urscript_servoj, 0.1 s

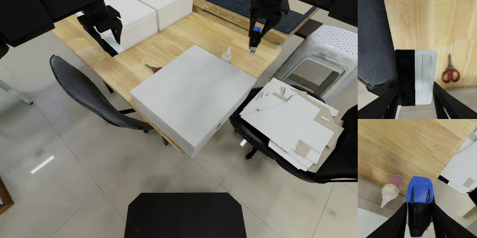R joints -83 23 88 -53 -90 -44 84, 721 -226 161, 0 0 -100, -24 -97 0, 35. L joints 80 -26 -84 60 94 75 -78, 690 250 145, -1 -1 -100, 66 -75 1, 47. Torso joints 100. Base. Camera 218 26 473, 50 0 -87, 0 -100 -1
servoj([-1.4491, 0.4047, 1.5424, -0.9276, -1.5688, -0.7622, 1.4617]) # right
rq_move(167) # right
servoj([1.3963, -0.4540, -1.4663, 1.0427, 1.6473, 1.3026, -1.3527]) # left
rq_move(134) # left
set_torso([0.100])
set_base([0.000, 0.000, 0.0000])

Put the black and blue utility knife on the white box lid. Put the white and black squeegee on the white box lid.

servoj([-1.4773, 0.4295, 1.6256, -1.0322, -1.6765, -0.8330, 1.3985]) # right
rq_move(202) # right
servoj([1.4097, -0.4541, -1.5162, 1.1094, 1.7537, 1.3250, -1.2761]) # left
rq_move(167) # left
set_base([0.000, 0.000, 0.0005])
